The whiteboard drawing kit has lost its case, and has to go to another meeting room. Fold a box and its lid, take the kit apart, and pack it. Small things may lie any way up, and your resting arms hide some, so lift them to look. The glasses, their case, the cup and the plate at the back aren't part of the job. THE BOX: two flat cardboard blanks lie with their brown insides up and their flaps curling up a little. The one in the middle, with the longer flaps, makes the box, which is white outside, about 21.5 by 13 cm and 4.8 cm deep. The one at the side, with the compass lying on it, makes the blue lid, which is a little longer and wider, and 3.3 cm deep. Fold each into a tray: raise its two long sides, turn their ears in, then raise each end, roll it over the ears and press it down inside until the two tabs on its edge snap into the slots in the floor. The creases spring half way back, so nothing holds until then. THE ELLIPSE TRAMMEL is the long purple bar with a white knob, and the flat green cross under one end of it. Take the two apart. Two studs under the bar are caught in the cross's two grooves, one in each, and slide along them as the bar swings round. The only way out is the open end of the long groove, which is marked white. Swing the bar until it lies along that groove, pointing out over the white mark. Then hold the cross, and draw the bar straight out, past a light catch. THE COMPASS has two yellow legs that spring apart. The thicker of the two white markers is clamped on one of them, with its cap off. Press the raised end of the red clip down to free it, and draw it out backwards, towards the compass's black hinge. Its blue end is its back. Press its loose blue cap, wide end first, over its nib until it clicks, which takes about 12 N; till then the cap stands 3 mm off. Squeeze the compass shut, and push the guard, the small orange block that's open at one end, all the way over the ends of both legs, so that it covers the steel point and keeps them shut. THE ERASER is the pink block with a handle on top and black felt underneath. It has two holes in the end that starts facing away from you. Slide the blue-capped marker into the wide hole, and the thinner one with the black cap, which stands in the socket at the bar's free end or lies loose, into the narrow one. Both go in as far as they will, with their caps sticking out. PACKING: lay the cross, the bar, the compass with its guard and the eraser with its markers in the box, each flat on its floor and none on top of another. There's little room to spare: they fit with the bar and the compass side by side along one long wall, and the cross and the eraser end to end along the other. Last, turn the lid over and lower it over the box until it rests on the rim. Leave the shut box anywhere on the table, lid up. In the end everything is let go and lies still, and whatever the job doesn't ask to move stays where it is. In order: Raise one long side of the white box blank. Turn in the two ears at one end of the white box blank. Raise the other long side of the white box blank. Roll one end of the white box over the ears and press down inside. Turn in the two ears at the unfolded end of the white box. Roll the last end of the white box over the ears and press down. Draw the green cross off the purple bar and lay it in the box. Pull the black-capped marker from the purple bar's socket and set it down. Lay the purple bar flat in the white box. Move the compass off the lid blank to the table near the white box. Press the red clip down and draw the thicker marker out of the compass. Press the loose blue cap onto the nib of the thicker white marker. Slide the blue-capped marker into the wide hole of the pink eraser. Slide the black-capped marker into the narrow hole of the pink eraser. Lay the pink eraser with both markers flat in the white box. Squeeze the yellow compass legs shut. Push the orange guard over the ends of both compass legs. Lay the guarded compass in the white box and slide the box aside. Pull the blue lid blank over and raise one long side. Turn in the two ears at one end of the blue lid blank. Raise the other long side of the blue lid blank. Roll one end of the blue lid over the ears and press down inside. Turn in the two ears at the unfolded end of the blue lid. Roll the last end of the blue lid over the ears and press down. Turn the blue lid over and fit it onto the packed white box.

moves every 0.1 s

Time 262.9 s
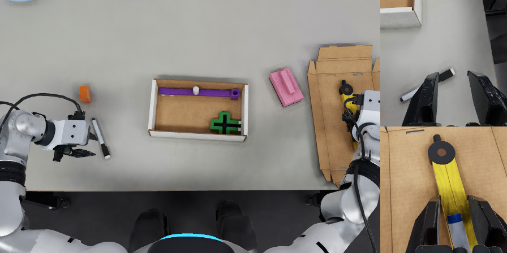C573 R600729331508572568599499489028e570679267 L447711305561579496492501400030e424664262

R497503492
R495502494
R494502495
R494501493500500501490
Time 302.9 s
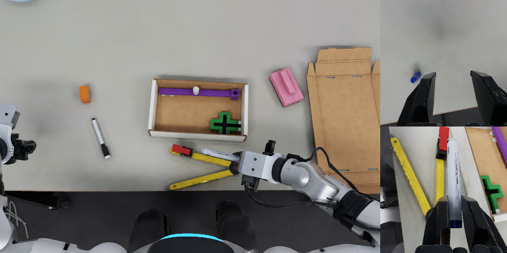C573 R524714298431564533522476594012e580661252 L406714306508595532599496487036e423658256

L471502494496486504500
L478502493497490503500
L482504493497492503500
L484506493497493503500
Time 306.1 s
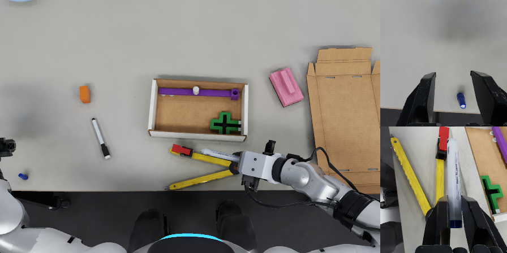C573 R524714298431564533522476594012e580661252 L395716306497596529600500508036e425662263

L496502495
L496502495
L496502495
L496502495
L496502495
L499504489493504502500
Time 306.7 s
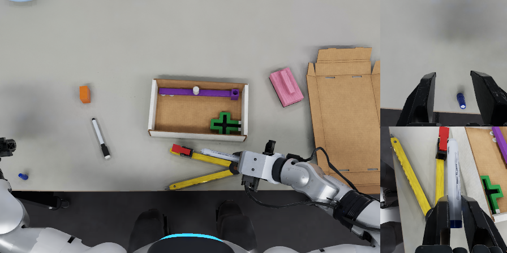C573 R524714298431564533522476594012e580661252 L395716306497596529600500508036e425662263

L502505484487509502500
L502506479483512504500
L501507476482513505500
L502507476482513504500
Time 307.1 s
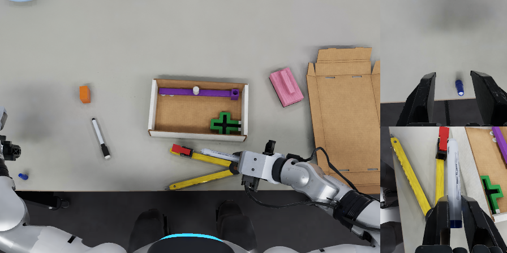C573 R524714298431564533522476594012e580661252 L398717301499599515600502492036e425661264

L502506476482513504500
L500506478483512504500
L501506481485511504500
L498504483487509504500
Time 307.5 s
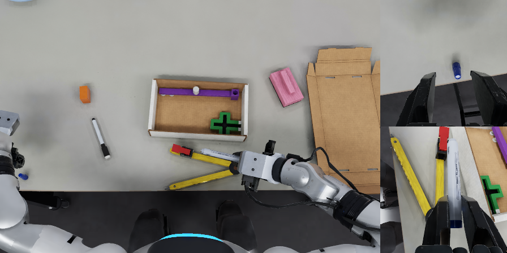C573 R524714298431564533522476594012e580661252 L400718296497600499597502478036e426661264

L498503488491506503500
L497503488492505503500
L499503488492506503500
L499503487490507503500
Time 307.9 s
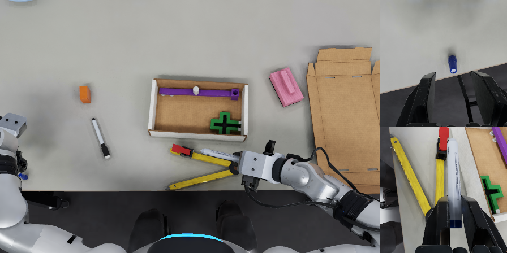C573 R524714298431564533522476594012e580661252 L401719294496600491595501470036e426660264

L498502487490506503500
L496502489493504503500
L496501493496502503500
L495501495497501502500
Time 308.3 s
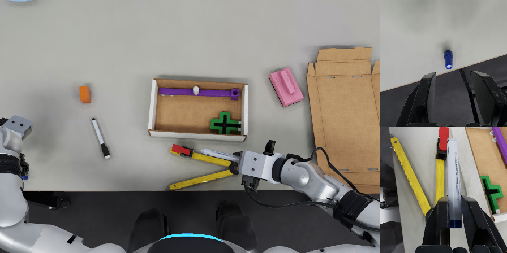C573 R524714298431564533522476594012e580661252 L402719292495599486594500465036e426660264

L494501495497500502500
L494501495498500503500
L494501495498500503500
L495501494498500502500
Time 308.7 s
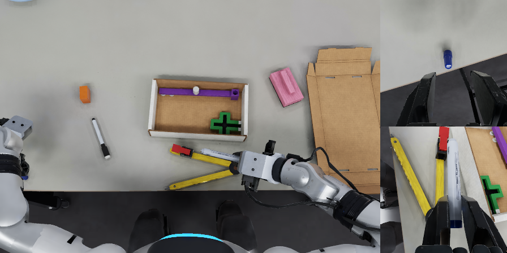C573 R524714298431564533522476594012e580661252 L402719292495599486594500465036e426660265

L495500495
L495501495498499502500
L495501495498499502500
L494501495498499502500
L495501495498499502500
L495501495498499502500
L495501495
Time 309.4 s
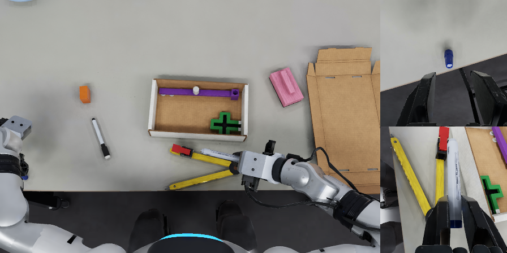C573 R524714298431564533522476594012e580661252 L402719292495599486594500465036e426660265

L495501495
L495501495498500502500
L495501496498500502500
L495501495498500502500
L495501495498500502500
L495501495498500503500
L495501495498500503500
L495501495498499502500
L494500495
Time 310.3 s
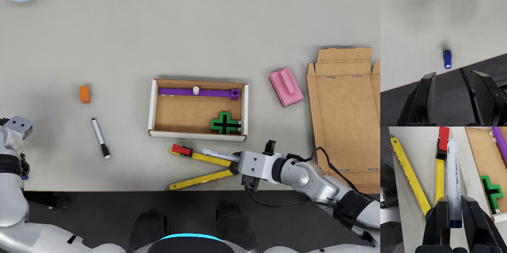C573 R524714298431564533522476594012e580661252 L402719292495599486594500465036e426660265

L494500495
L495501496
L495501496
L493508493
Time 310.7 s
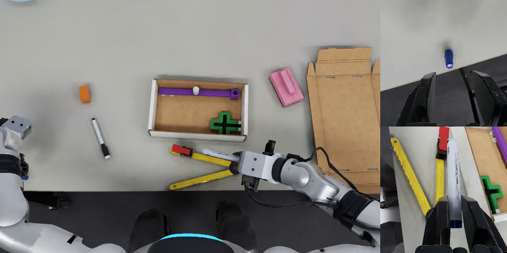C573 R524714298431564533522476594012e580661252 L402719292495599486594500466036e426660265

L492515490
L494520492
L495518496
L496514498
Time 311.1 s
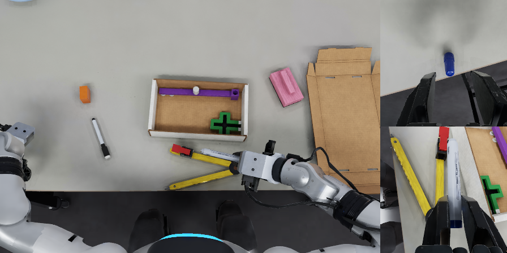C573 R524714298431564533522476594012e580661252 L401726290495599484594500466036e426663265

L495511498
L495510497
L495509496
L495508496
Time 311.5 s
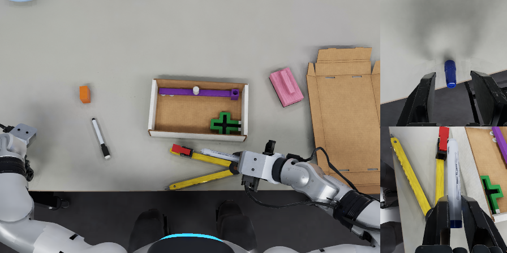C573 R524714298431564533522476594012e580661252 L401729290495599485594500466036e426665266

L495508496
L495509496
L495507496
L495504496
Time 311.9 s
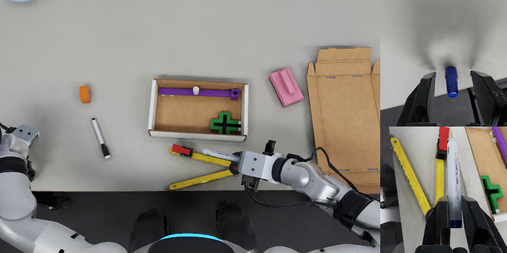C573 R524714298431564533522476594012e580661252 L401731291495599485594500466036e426667266

L494501495
L495501495
L495501495
L495501494
L495501495
L495501495
L495501494
L495501494
L495501494
L494501494
L495501494
L495501494
L495501494
L494501494
L494501494
L494501494
L495500494
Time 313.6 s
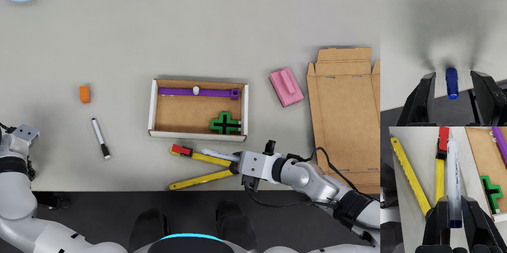C573 R524714298431564533522476594012e580661252 L401732291495599485594500465036e426667266

L495501494
L495501494
L495500495
L495500495
L495501495
L495501495
L495500495
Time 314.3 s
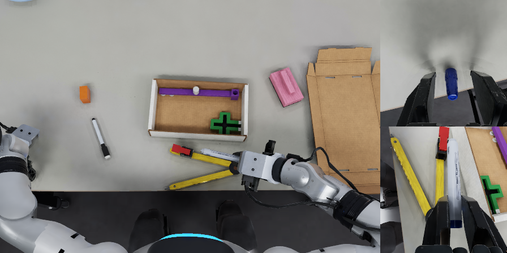C573 R524714298431564533522476594012e580661252 L401732291495599485594500465036e426667266

L493501493498500502490
L492502492498500502490
L492502493498500502495
L493501493
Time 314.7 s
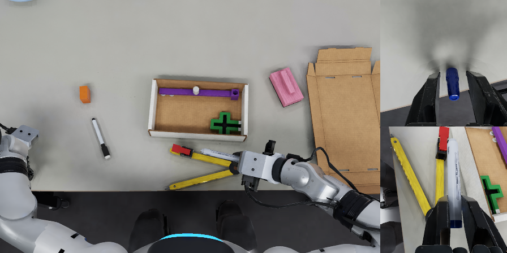C573 R524714298431564533522476594012e580661252 L401732291495599485594500465027e426667266

L493500493498499502474
L494501493498499502474
L494501493498499502488
L494501494498499502489
L494500494498499502489
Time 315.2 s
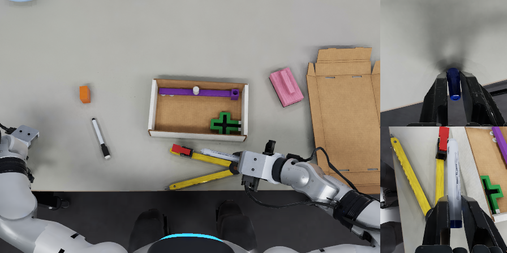C573 R524714298431564533522476594012e580661252 L400732291494599486594500465012e426667266

L494500493
L495501494
L495501494
L494501494
